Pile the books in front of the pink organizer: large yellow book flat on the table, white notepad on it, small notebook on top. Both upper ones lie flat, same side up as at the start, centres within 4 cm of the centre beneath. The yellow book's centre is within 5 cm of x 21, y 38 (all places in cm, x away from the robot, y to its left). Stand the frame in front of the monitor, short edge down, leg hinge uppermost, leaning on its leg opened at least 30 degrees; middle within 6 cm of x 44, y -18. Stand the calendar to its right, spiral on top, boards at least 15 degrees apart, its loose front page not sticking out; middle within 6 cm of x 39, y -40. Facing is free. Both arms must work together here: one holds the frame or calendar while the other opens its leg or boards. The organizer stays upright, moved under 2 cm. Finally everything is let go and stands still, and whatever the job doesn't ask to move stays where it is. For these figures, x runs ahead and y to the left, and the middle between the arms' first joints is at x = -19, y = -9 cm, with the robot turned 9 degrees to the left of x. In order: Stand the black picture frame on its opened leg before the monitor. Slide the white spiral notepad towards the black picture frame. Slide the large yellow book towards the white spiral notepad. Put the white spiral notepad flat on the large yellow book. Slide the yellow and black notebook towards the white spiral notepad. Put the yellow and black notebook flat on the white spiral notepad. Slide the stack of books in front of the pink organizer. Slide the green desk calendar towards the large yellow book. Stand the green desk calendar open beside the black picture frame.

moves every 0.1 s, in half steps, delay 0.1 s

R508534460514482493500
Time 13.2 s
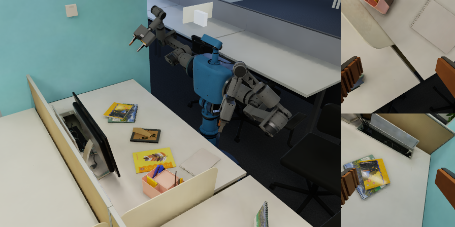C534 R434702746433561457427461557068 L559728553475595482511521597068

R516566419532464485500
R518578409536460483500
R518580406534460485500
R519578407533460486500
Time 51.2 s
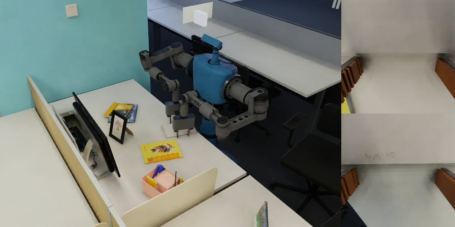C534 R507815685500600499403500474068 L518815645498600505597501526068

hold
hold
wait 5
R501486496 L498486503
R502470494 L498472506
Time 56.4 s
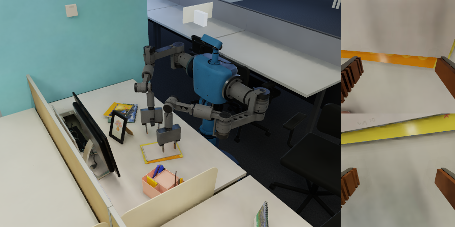C534 R467802641503597474400501491068 L497801600501600502591498541068

R405488588503556502500 L558490614500478500500
R406490586502556504500 L559492617500478500500
R404490585501556503500 L561492618499478502500
R406488586501554503500 L561492618501478503500
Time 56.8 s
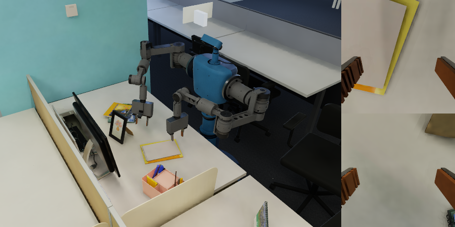C534 R448799660491597478406499534068 L510799625501600502581498558068

R405488583501554503500 L561492618502478504500
R405488581499554504500 L561492618499476504500
R402490581499554504500 L534496564499488502500
R405490581499554504500 L508498513
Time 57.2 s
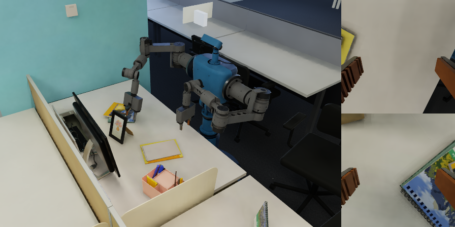C534 R428797677480597484428497569068 L522797649497600502570500571068

R405488581498556506500 L500500500
R405488581498556506500
R405488581498554506500
R406488579498554506500
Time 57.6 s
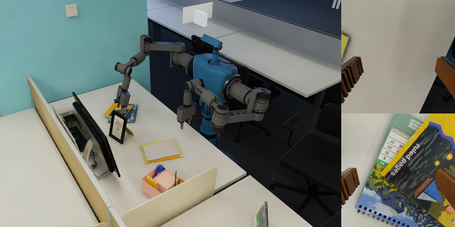C534 R407795695471596493464496593068 L522797650497600502570500571068

R406490579497556508500
R405490581496556507500
R415494576496552507500
R421498570497550508500
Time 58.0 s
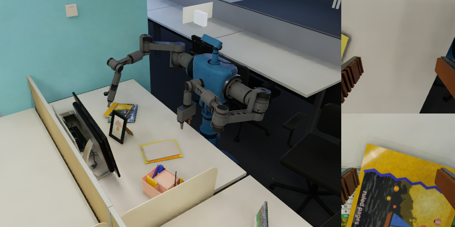C534 R386792712466594504506498600068 L522797650497600502570500571068

R449520547498534506500
R478542522498518503500
R497560508500506500500
R507568500
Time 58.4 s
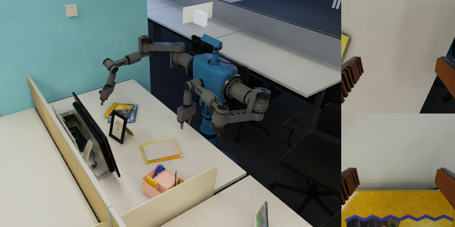C534 R377798721464593511528500596068 L522797650497600502570500571068

R508540498
R503510499
hold
hold
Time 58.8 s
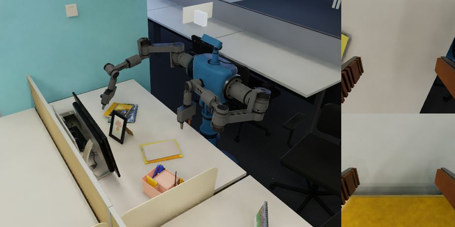C534 R378805721464593511528499596068 L522797650497600502570500571068

R500514500
R500528500
R502524501
R504514501
R515506496
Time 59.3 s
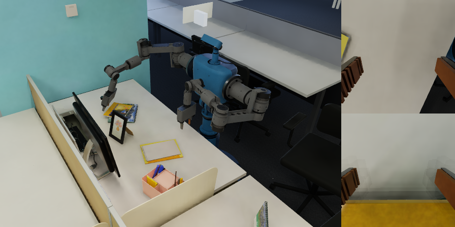C534 R378809721464593511528500596068 L522797650497600502570500571068

R524502490
R528500487498494496500
R530500484497488493500
R537500481499486494500
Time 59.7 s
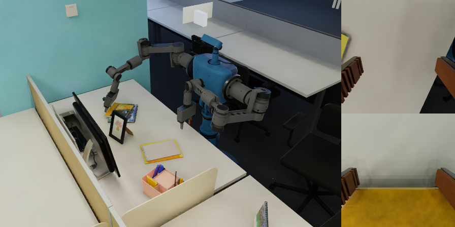C534 R383809718465593509525500597068 L522797650497600502570500571068

R543500479498484492500
R548502479498482492500
R549502480498482492500
R551502481499482490500
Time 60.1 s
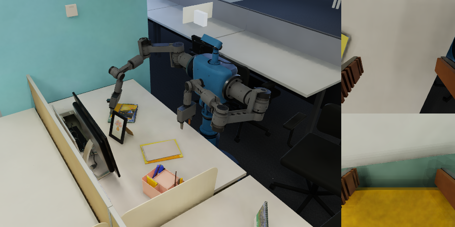C534 R393810714470595504512500599068 L522797650497600502570500571068

R550502483499484490500
R552502484499482490500
R552502487500482493500
R553502490500482493500
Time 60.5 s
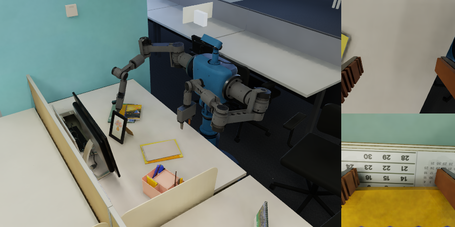C534 R404810710476597500498500600068 L522797650497600502570500571068

R554502491501482491500
R553502492501484491500
R553502492501482491500
R555504496501482491500
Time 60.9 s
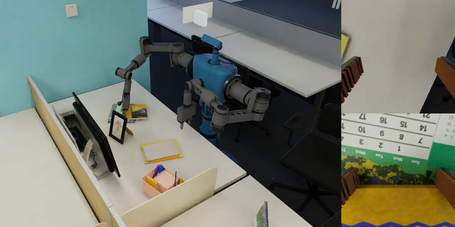C534 R416810707483598497485500599068 L522797650497600502570500571068

R554502498501482491500
R553502500502482489500
R554504502504482491500
R554504505503482492500
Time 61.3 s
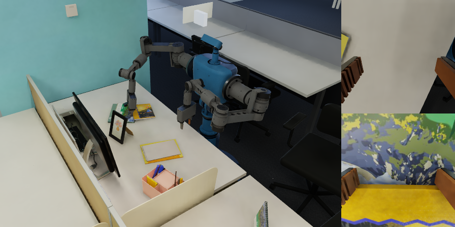C534 R428811707490599497471500596068 L522797650497600502570500571068

R554502505503482492500
R550502507503484492500
R546502507503486492500
R540502508504486493500
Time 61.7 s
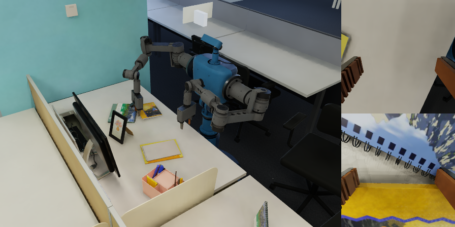C534 R439811708496600498458500591068 L522797650497600502570500571068

R536502507503488495500
R519500503502494497500
R504500501
hold
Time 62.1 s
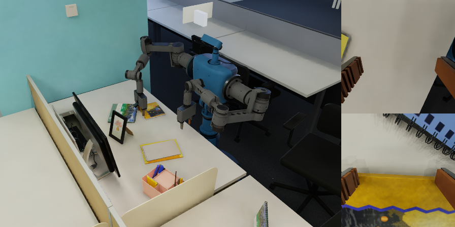C534 R445812710499600500452499588068 L522797650497600502570500571068

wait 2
R492482497
R486462493
R489454505498486499500
R494452520497472498500
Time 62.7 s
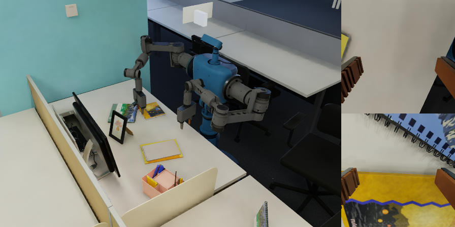C534 R444807709500600500450500587068 L522797650497600502570500571068

R498466542498454496500
R504480558499438494500
R504488565499434494500
R505490568499432494500
